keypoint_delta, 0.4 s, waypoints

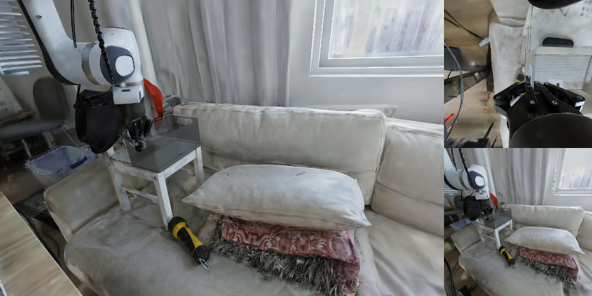R -299 307 663, -9 100 3, 49 2 87, 5. Camera 655, -4 45 89, 100 8 0

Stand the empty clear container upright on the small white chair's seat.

R501501501505500509501499500
